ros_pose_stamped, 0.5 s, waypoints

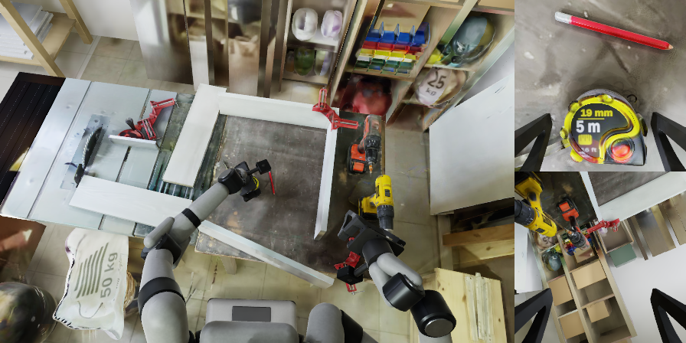R 276 -260 422, 79 -2 -61, 31 87 38, 89. L 538 15 20, 17 -33 -93, -89 -45 0, 90. Camera 43 -3 1172, 43 0 -90, 2 -100 2
right_pose: {position: {x: 0.2755, y: -0.2605, z: 0.4219}, orientation: {x: 0.232, y: 0.866, z: 0.102, w: 0.432}}
right_gripper: {position: 0.0889}
left_pose: {position: {x: 0.5376, y: 0.0146, z: 0.0199}, orientation: {x: 0.835, y: -0.517, z: 0.163, w: 0.098}}
left_gripper: {position: 0.0896}

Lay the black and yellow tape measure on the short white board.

left_pose: {position: {x: 0.5385, y: 0.0124, z: 0.0158}, orientation: {x: 0.834, y: -0.517, z: 0.166, w: 0.101}}
left_gripper: {position: 0.0331}
